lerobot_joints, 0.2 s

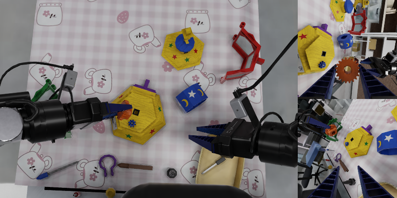R joints -32 -91 58 -129 -143 20 -130, 259 -96 151, 21 84 -50, 54 -53 -66, 42. L joints -28 81 -51 -121 136 19 86, 313 81 150, 30 -84 -46, 9 -46 88, 51. Camera 162 15 968, 21 1 -98, 3 -100 0
{"right_j1.pos": -31.6, "right_j2.pos": -90.5, "right_j3.pos": 58.3, "right_j4.pos": -129.0, "right_j5.pos": -142.8, "right_j6.pos": 20.1, "right_j7.pos": -129.9, "right_grip.pos": 41, "left_j1.pos": -27.6, "left_j2.pos": 81.2, "left_j3.pos": -51.3, "left_j4.pos": -121.5, "left_j5.pos": 136.4, "left_j6.pos": 19.1, "left_j7.pos": 85.9, "left_grip.pos": 49}

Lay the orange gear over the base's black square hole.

{"right_j1.pos": -4.5, "right_j2.pos": -77.2, "right_j3.pos": 35.0, "right_j4.pos": -121.9, "right_j5.pos": -150.1, "right_j6.pos": 32.9, "right_j7.pos": -155.8, "right_grip.pos": 47, "left_j1.pos": -13.2, "left_j2.pos": 72.0, "left_j3.pos": -40.7, "left_j4.pos": -118.0, "left_j5.pos": 144.4, "left_j6.pos": 25.0, "left_j7.pos": 98.5, "left_grip.pos": 10}
